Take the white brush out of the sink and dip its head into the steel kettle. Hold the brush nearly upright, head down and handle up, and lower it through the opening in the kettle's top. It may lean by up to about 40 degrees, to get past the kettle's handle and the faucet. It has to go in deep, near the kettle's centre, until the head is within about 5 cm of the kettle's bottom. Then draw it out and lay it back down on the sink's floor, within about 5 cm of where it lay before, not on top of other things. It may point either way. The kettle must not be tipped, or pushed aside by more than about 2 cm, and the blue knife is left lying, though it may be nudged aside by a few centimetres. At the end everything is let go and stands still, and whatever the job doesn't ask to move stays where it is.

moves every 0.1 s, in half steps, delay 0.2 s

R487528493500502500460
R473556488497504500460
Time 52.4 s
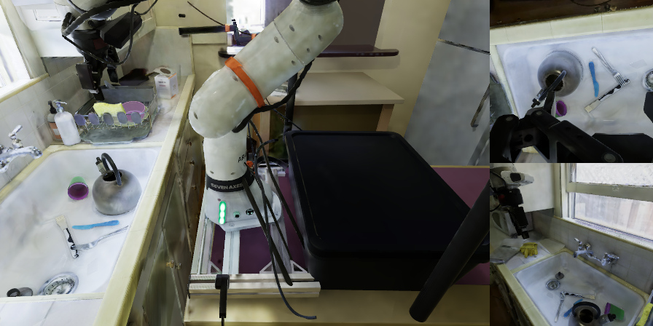C533 R410564430494597523492522403088e532491400

R453596480494510500460
R438624472492516500460
R426642468490522499470
R419650470489524497480
R410650475489528497490
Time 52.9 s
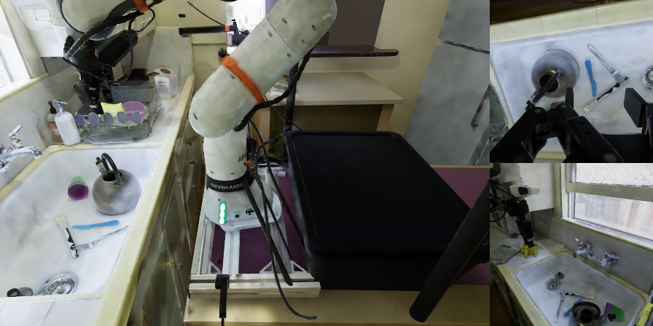C533 R404576428495598521488520403051e524487401

R406650483487530499500
R405650487487530499500
R402648487489532497500
R403648483490532499500
R402652478492532500500
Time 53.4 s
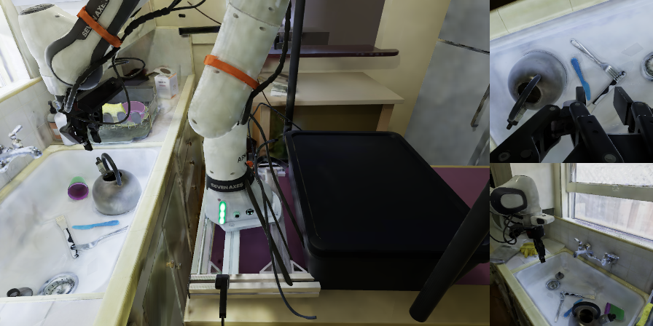C533 R391603424497599515474514405035e495479404

R409654471493532502500
R414658468494530503500
R420658462497530506500
R424658458500532508500
R428660454502532510500
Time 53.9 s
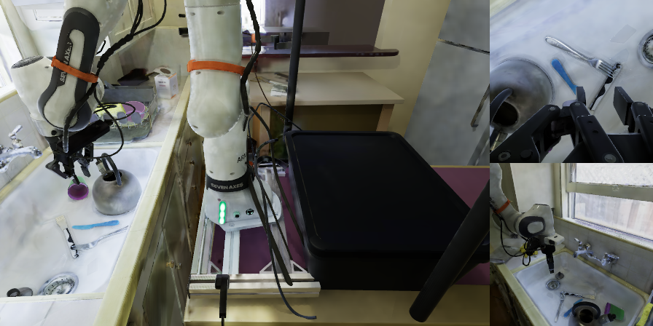C533 R377630419499599510456509411035e460483409

R431660456503532514500
R426660471505534515500
R420660485508534518500
R412650508509532517500
R409640526510530518500
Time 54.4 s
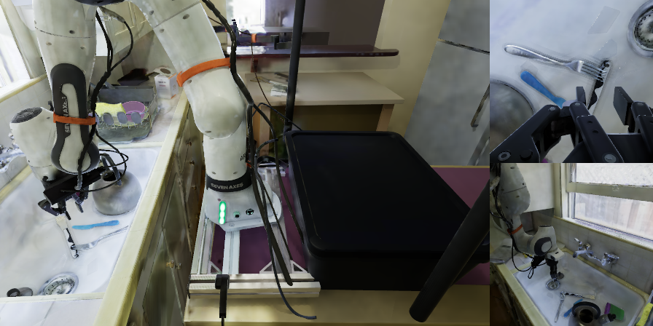C533 R367658410494599511438505421035e433499407

R410620539509526517500
R415604549507522515500
R429584546505518513500
R439572541504514510500
R454556528503510508500
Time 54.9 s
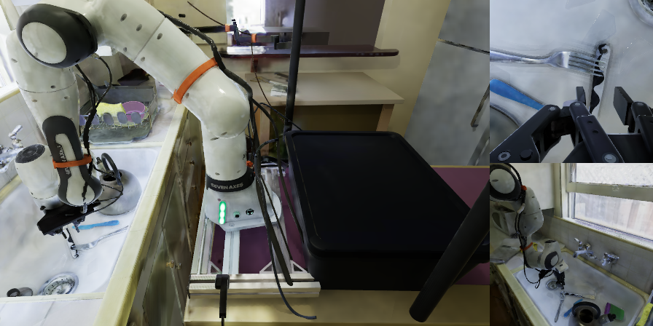C533 R354681415488598517426502433035e416520399

R467546518502506507500
R476530511500504506500
R483516506
R487504505
R490498504
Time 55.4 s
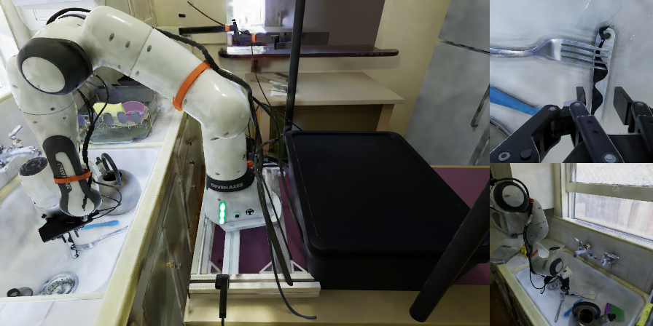C533 R349690419486597519424501436035e411531399

R492496503
R494498503
hold
hold
hold
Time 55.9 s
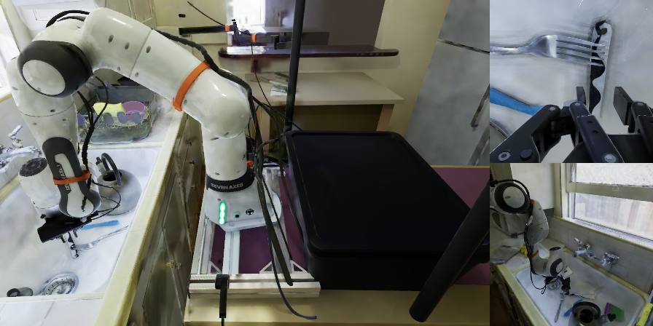C533 R347690419485597519423500437035e411532399

hold
R499506499
R497512497
R494516494
R493518493
R491520489
R491516489
R494518489
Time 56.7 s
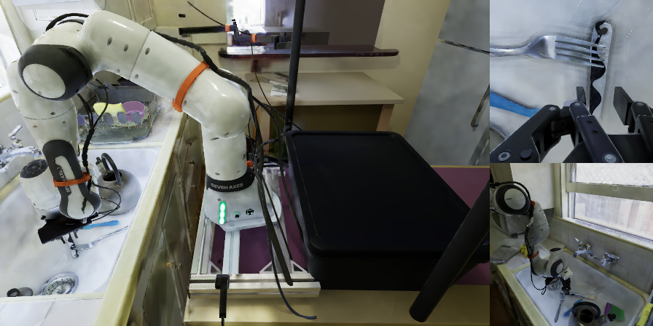C533 R347692419485597519422500437035e410534399

R496520490
R497520492
R498520493
R498520493
R498518493
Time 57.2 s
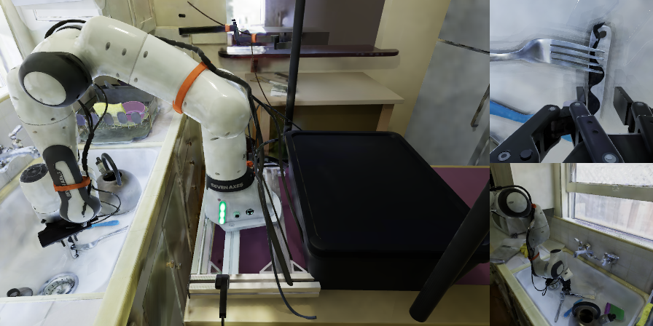C533 R346695419485597519422500437035e409537398

R498518493
R497518492
R497516492
R498516493
R500514492
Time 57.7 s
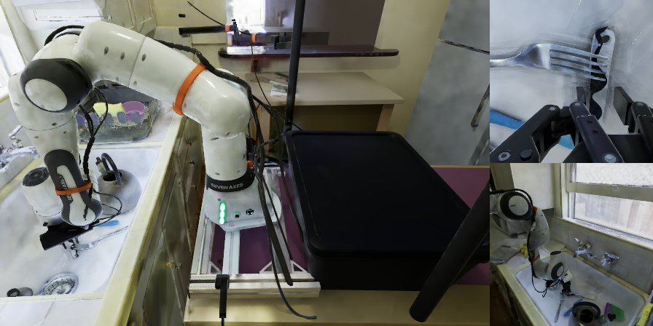C533 R346698419485597519422500437035e408540398

R500514492
R500512492
R497512492
R500514492
R500500500
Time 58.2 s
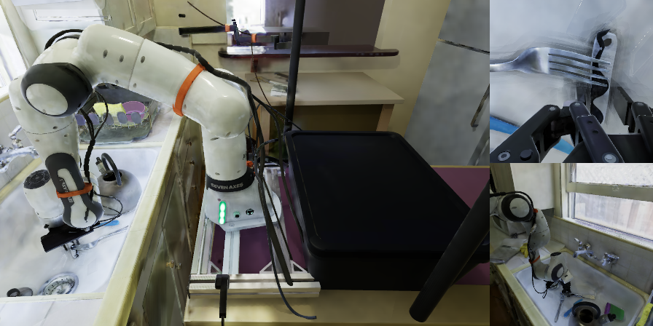C533 R346700419485597519422500437036e408542398

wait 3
R500500500500500500464
R500500500500500500464
R501500499500500500467
R503502497500500500477
R503502497500500500481
R503502497500500500481
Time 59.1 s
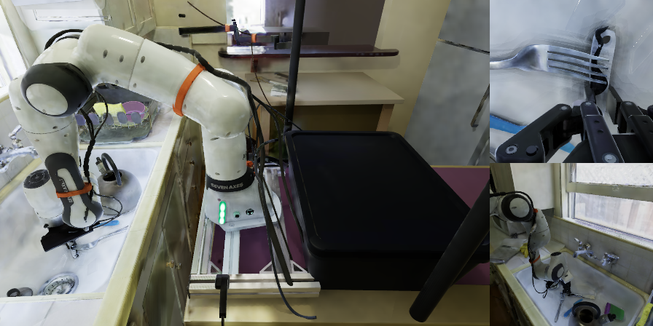C533 R346700419484597519422500437019e408542398

R503502497500500500481
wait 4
R494500492500504500490
R490500488500508500490
R485500483500512500490
R486500486501510499490
R486498489500510497490
R483498492501512496490
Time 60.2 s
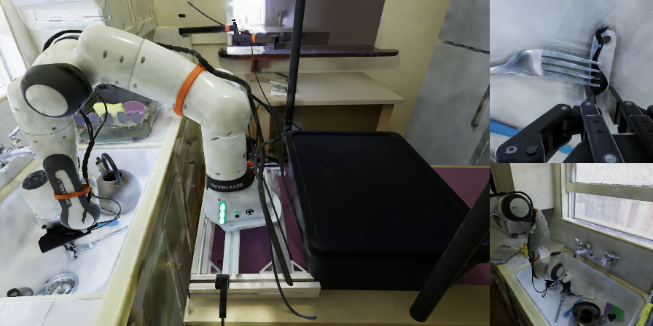C533 R345700418484597519420499440019e408542397

R481498493501514496490
R480498492501514496490
R484498493501510496490
R489498497501508496490
R493498502503506497490
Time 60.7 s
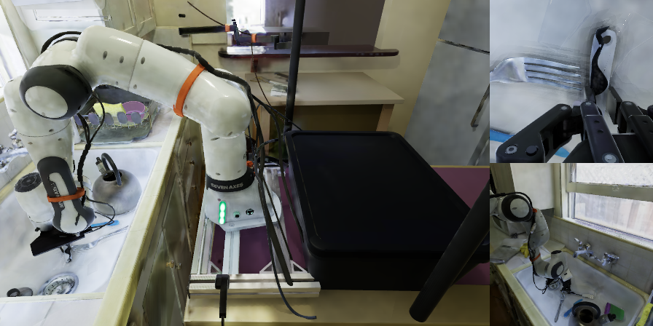C533 R343700415485597519417498444019e408542395

R496498504503504497490
R496498504
R496498504
R496498504
R496498504
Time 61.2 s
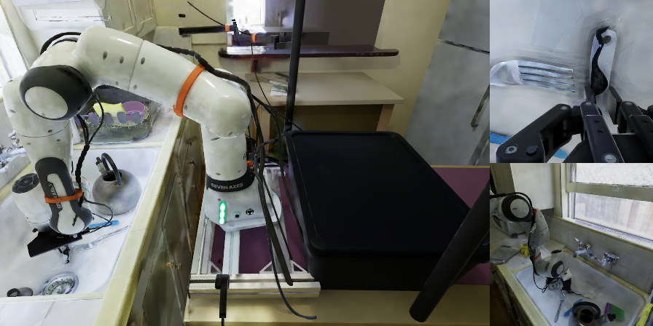C533 R342700415485597519416498446019e408543395

R497498506
R497498506
R499498504
R499498504
R500498503
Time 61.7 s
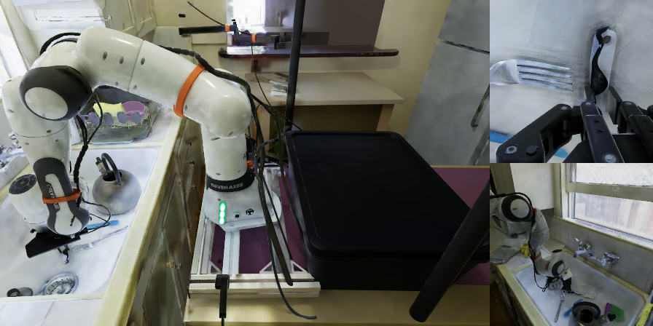C533 R342700415487597521415500447019e408543395

R500498503
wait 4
R504474498504496493490
R508452494510494487490
R522430494516486474490
R535412492525478465490
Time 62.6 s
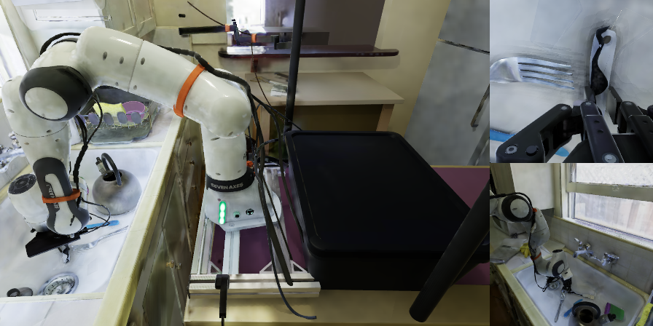C533 R342700415488597522415501447019e409542394

R548402496526472458490
R557398499529470455490
R564398503526468453490
R567400508526468453490
R567398511524466451490
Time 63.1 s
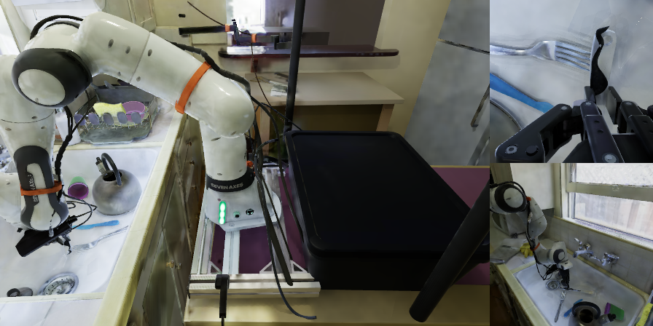C533 R347687415506593536424528441019e412533389

R565396512523466450490
R561392514523466450490
R558390514523466450490
R551388516521466449490
R548388516520466450490
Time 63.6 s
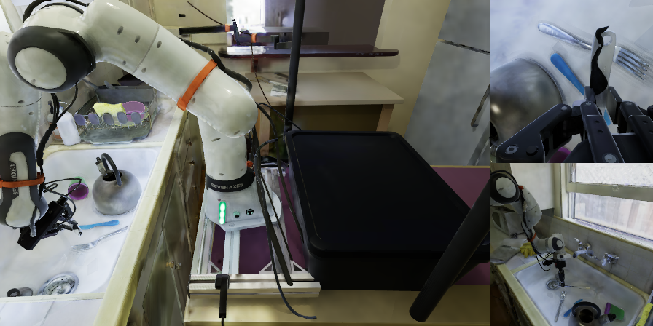C533 R359671417526580554448558438019e417525385

R544390520520468450490
R542392523521468449490
R537396525521470449490
R535400525521470449490
R529404528524472448490
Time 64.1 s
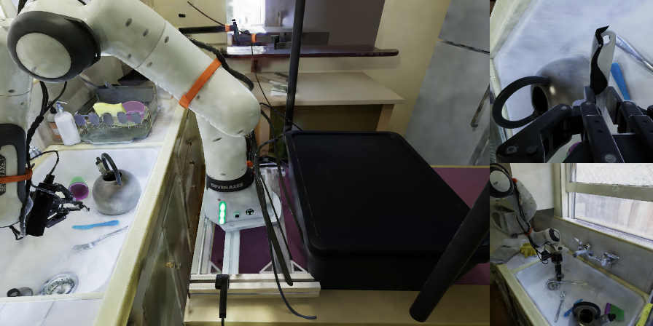C533 R367654420536563569476578442019e420520381

R526408528524472448490
R521416531524472448490
R518424531524472448490
R514436535526474447490
R514446538527474446490
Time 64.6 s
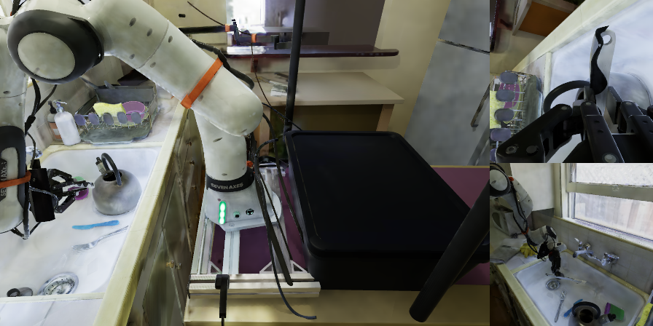C533 R374635426540535585513589457019e422520376

R512456539527474446490
R511462541527474443490
R508468541527474443490
R505470541527476443490
R501476540527476443490
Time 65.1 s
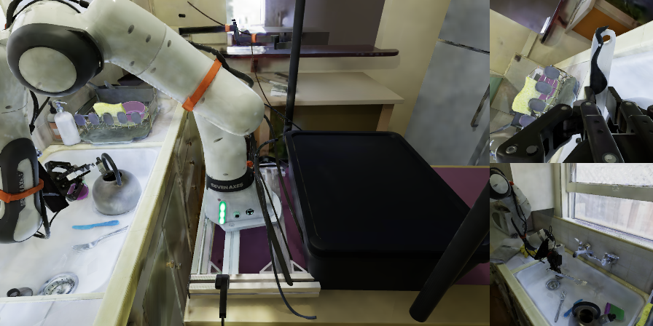C533 R376625432535510593542588475019e422523373

R498480540525476441490
R494486538523476441490
R492490537523478441490
R490492534521478440490
R487494534521480437490
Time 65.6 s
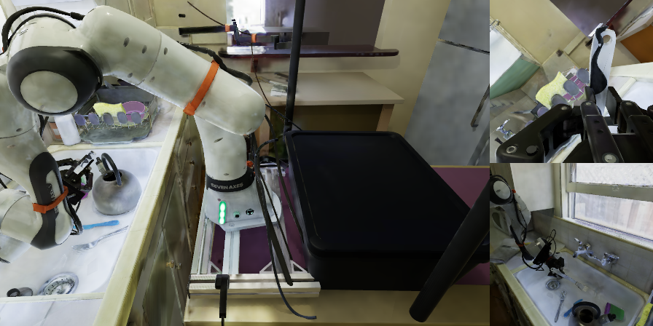C533 R375621441518482597571570499019e421530369

R484498532518480437490
R480500530517482436490
R477502527512482435490
R474504528511484433490
R471508525504486432490
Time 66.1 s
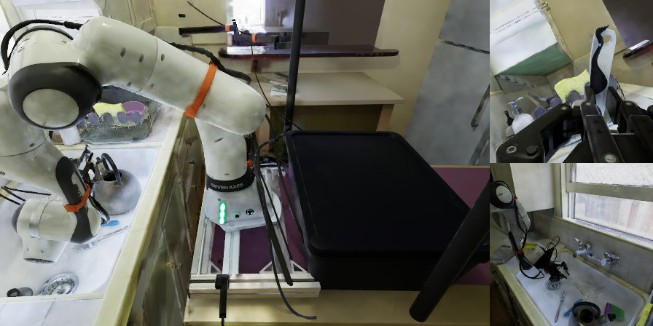C533 R371619447497466594590541517019e420534367

R468510525501488432490
R468508522498490432490
R469504518494494434490
R473500513491496439490
R476496511487500444490
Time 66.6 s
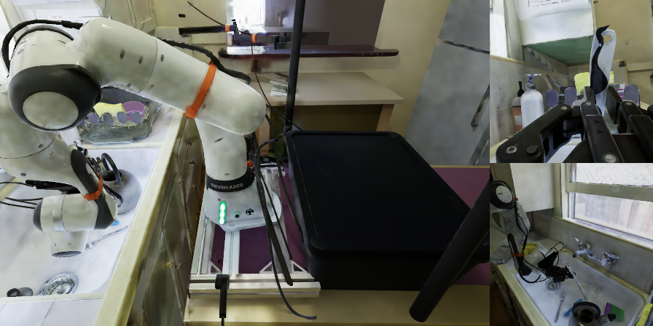C533 R364620452476464590596505527019e420534368

R482496508486502451490
R487498507486502456490
R495506511488502464490
R500514514488502469490
R507516513489502476490
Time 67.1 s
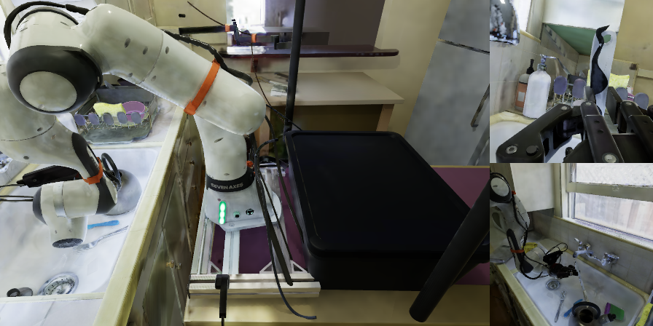C533 R357619453467473590594480529019e421528370

R509514511490502482490
R510512507491502486490
R509510505490502488490
R509508505490502488490
R509508505490502488490
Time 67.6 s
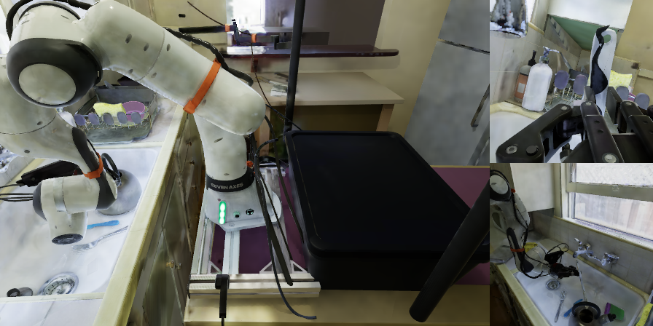C533 R357620454465476591592475529019e422525371

R509504505493502490490
R509502503494502494490
R506502500
R503502497
R500504497
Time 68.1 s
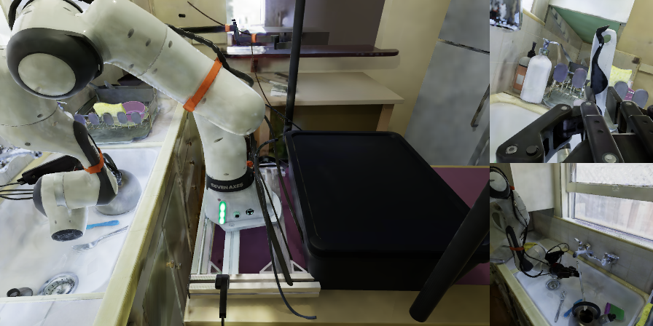C533 R357620455465481592591471529019e423523373

hold
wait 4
R500516508501504501490
R502532518500506503490
R505552530500512506490
R505568538500516508490
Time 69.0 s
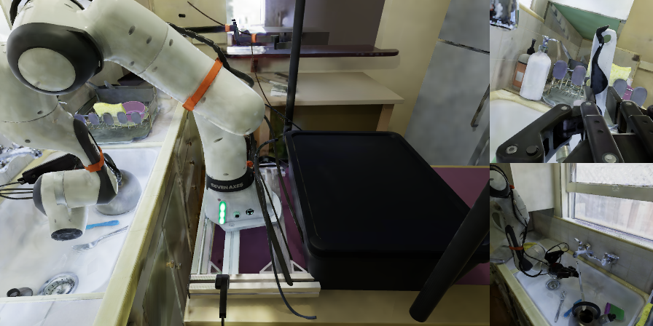C533 R358621455465483592591471529019e422522374

R505582544499522510490
R507592545499524513490
R507598545498524514490
R508600544499524516490
R508600541499524516490
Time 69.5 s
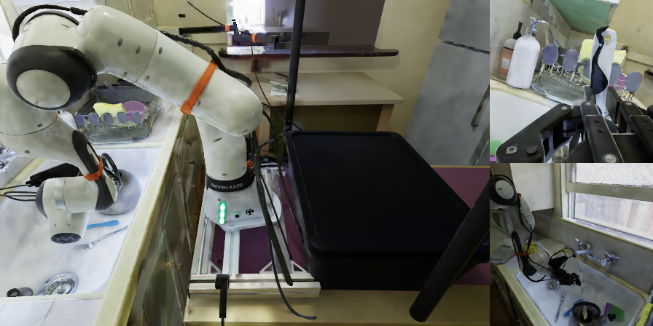C533 R360630462474483595594472520019e417531377

R511598538499524516490
R509588531500522514490
R509580525500520514490
R508564518500518511490
R509552511502516510490
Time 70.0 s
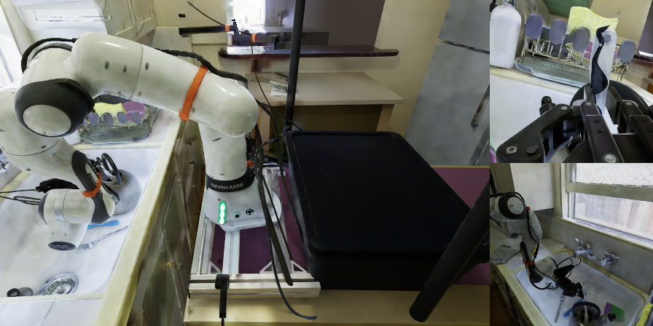C533 R361645469487485598597476509019e411545381

R509536505503512508490
R508524500503508506490
R508514497504506504490
R510510496504506504490
R511508494504506504490
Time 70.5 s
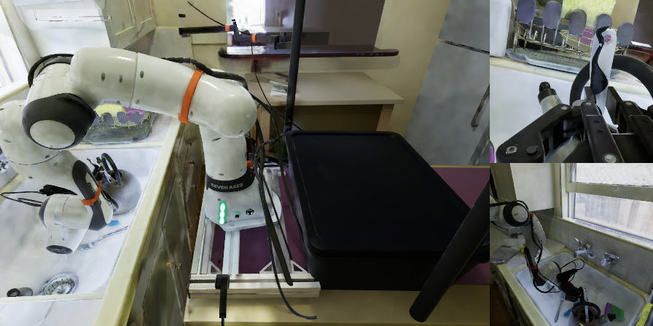C533 R361652472493486599598480504019e409552384

R513508495504506504490
R510506496504504504490
R506504497
hold
hold
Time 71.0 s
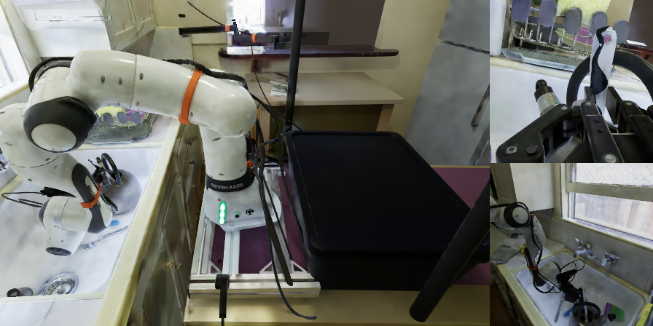C533 R362653472496485599598481501019e409554384

R500496497
R500496497
R500496497
hold
hold
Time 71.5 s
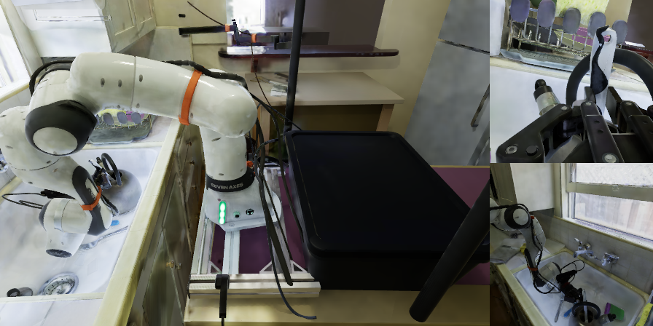C533 R362653471496484599598481501019e409555384

hold
R503496503
R503496503
R501498501
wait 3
R497460483501490496490
R489420465503478491490
R483380442503468489490
R481356427502460486490
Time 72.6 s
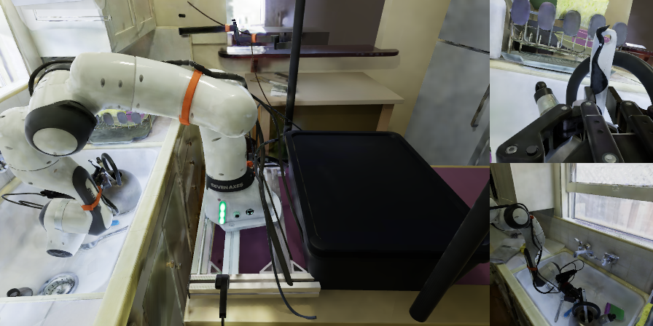C533 R362652471494482598598481502019e410553382

R488346417498460484490
R494344414500460483490
R515382435502470504490
R534418452503480525490
R545458471504490545490
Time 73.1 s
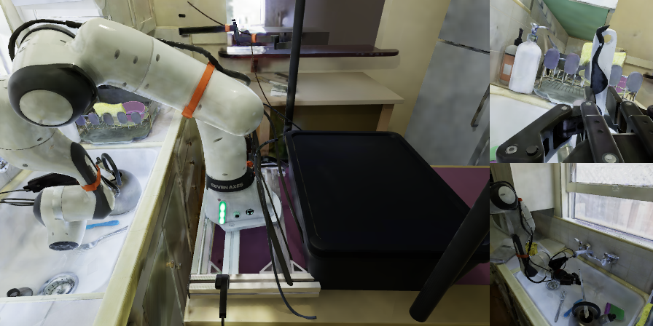C533 R358628457473478594594475522019e417534373

R546484480506496555490
R545498479502504562490
R539504476502508565490
R529506470497512567490
R522504465495514567490
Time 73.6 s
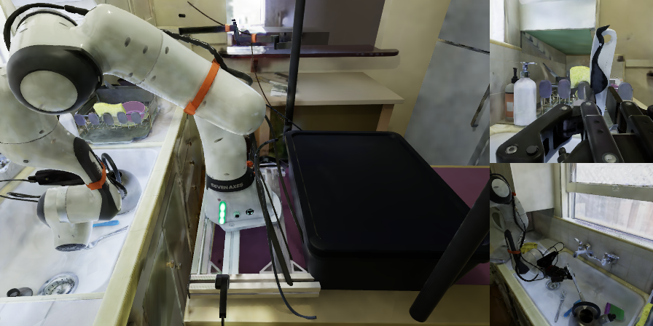C533 R368619452477469592597503525019e422528369

R515504461490516565490
R510504460488518565490
R507504457485522563490
R506506456482524563490
R502508455478524561490
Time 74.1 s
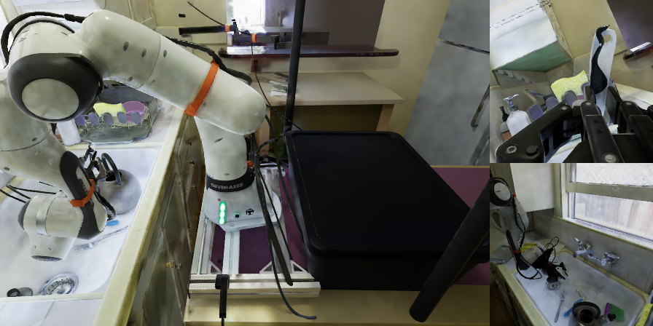C533 R375619447499469595589543515019e421531368

R499508455473524560490
R496510455469526559490
R493516455466526559490
R488526458460528559490
R482536461460526559490
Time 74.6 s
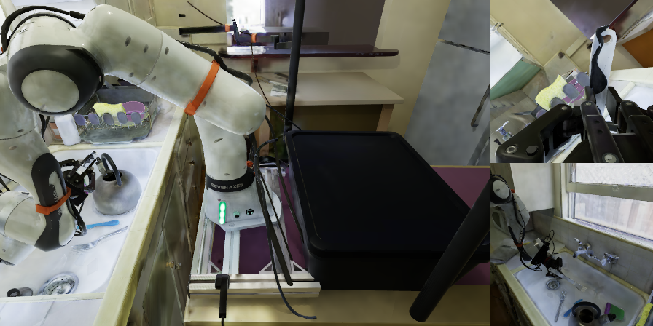C533 R378620438522485596568573496019e422528369

R476546461458526559490
R474552461459526558490
R468562461459526558490
R464568460459526558490
R459576461460526559490
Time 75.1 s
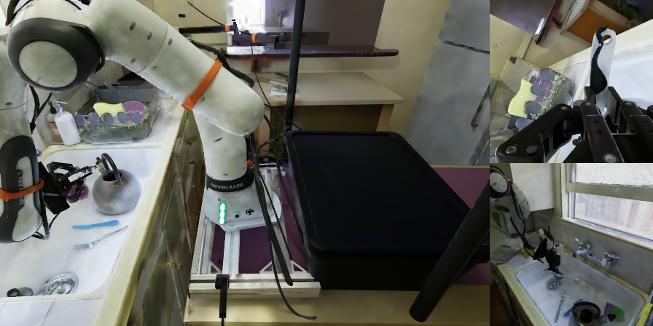C533 R377627430537516592536589470019e423521374

R455582463462526558490
R451588464462526558490
R448594467465526557490
R445598470465526557490
R446600473466528556490
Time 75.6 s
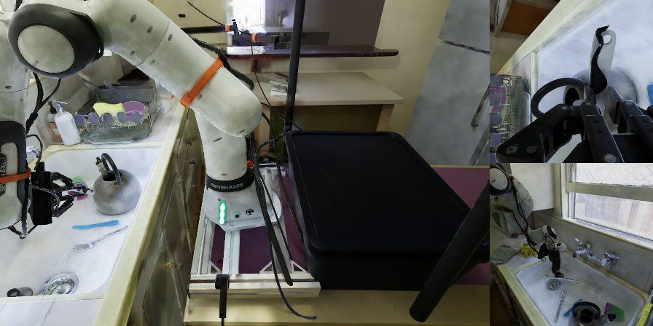C533 R372641424540545580501587450019e422518379

R443604476466528556490
R440606479467528555490
R437608482469530556490
R436610483469530556490
R433608486467530555490
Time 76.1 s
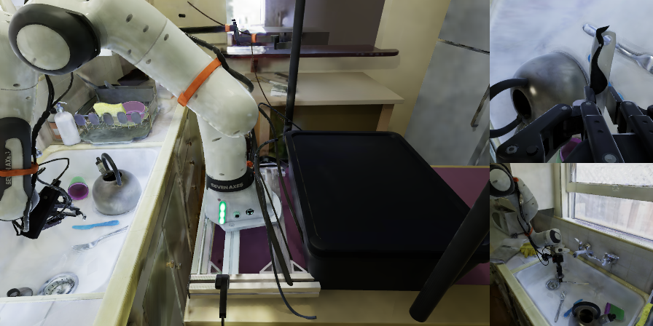C533 R362661418529575560458566437019e420519385

R430604489467530555490
R429594493467528552490
R429586496469526550490
R435576499471522545490
R439568500473520540490
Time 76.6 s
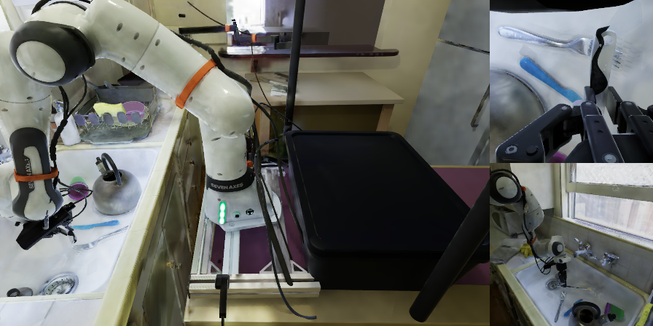C533 R352679415509591540428534439019e415525390

R449562501477514533490
R456558503480512530490
R465552505485506522490
R472548506490504516490
R475534506493500510490
